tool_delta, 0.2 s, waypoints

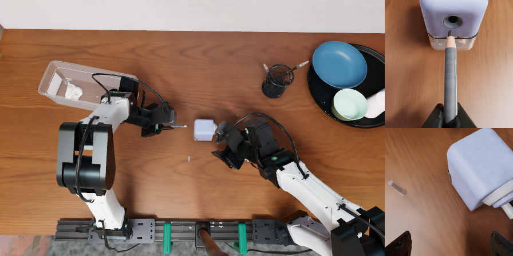R 95 809 221, -61 72 33, 54 6 84, 58. L -69 839 296, 72 70 -2, -1 -2 -100, 7. Camera 895, 1 94 33, 100 -1 0

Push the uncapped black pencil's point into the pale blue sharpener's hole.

R538543476523512475516 L500500500500500500493
